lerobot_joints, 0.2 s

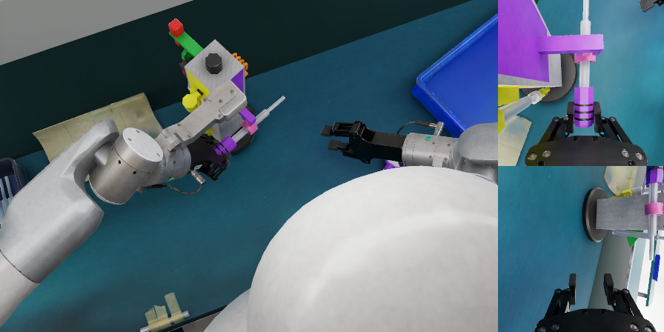R joints 73 85 -127 -125 -25 4 -11, 319 -170 92, 58 63 -51, 47 24 85, 33. L joints -68 49 82 -117 -70 57 -6, 358 31 140, 17 -50 -85, -94 -34 2, 22. Camera 86 84 1034, 25 -10 -96, -37 -93 0
{"right_j1.pos": 73.0, "right_j2.pos": 84.7, "right_j3.pos": -127.2, "right_j4.pos": -125.1, "right_j5.pos": -25.1, "right_j6.pos": 4.1, "right_j7.pos": -10.6, "right_grip.pos": 48, "left_j1.pos": -67.9, "left_j2.pos": 49.3, "left_j3.pos": 82.1, "left_j4.pos": -117.0, "left_j5.pos": -69.7, "left_j6.pos": 57.5, "left_j7.pos": -6.3, "left_grip.pos": 31}

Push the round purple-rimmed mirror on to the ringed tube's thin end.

{"right_j1.pos": 80.4, "right_j2.pos": 90.0, "right_j3.pos": -122.1, "right_j4.pos": -122.0, "right_j5.pos": -17.7, "right_j6.pos": -11.6, "right_j7.pos": 11.4, "right_grip.pos": 50, "left_j1.pos": -67.9, "left_j2.pos": 49.3, "left_j3.pos": 82.1, "left_j4.pos": -117.0, "left_j5.pos": -69.7, "left_j6.pos": 57.5, "left_j7.pos": -6.3, "left_grip.pos": 0}
